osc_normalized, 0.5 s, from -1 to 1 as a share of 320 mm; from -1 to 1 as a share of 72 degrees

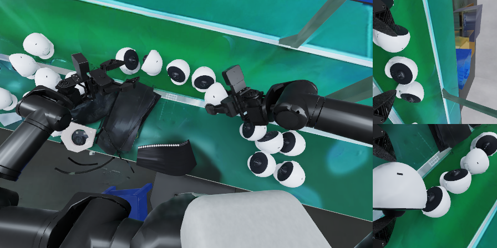R 442 30 210, 33 39 -86, 72 -69 -4, 90. L 478 377 238, 71 -56 -42, -56 -82 14, 92. Camera 192 87 932, 16 5 -99, 23 -97 -1

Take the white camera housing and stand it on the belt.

[-0.018, 0.073, 0.164, 0.013, -0.007, 0.281, -0.71, -0.073, -0.239, 0.189, 0.104, -0.025, -0.187, -1.00]
